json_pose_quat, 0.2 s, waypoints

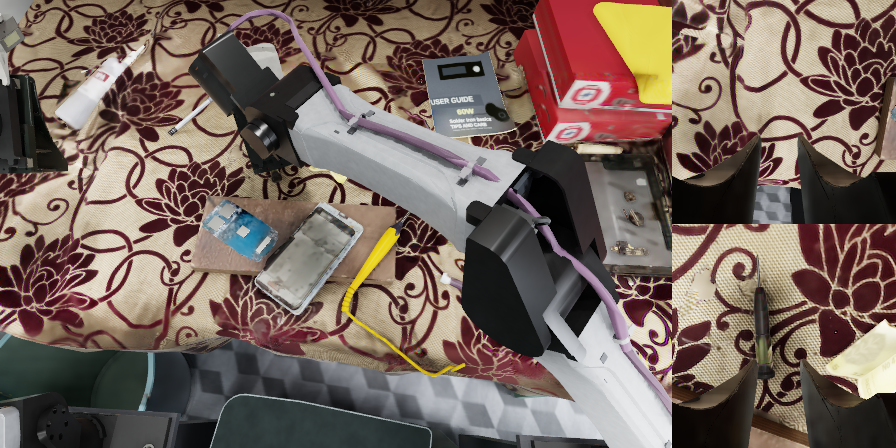R 409 124 49, 59 22 -78, 36 -93 1, 32. L 314 379 161, 55 0 -83, 1 -100 0, 27. Camera 54 -1 558, 43 5 -90, 5 -100 -3
{"right": {"position": [0.409, 0.124, 0.049], "rotation": [0.057, -0.926, -0.177, -0.330], "gripper": 0.032}, "left": {"position": [0.314, 0.379, 0.161], "rotation": [0.001, -0.957, -0.006, -0.290], "gripper": 0.027}}

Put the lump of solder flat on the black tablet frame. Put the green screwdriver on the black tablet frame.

{"right": {"position": [0.412, 0.136, 0.056], "rotation": [0.058, -0.920, -0.170, -0.347], "gripper": 0.033}}
